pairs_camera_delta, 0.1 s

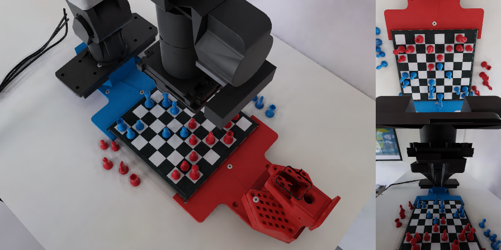R -34 -66 516, 1 46 89, -69 64 -32, 19. Camera 560, 0 -45 -89

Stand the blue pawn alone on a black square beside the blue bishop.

position x=-9 y=+44 z=+22 rotation rx=-1.6 ry=+2.2 rz=+1.7 grip=-1
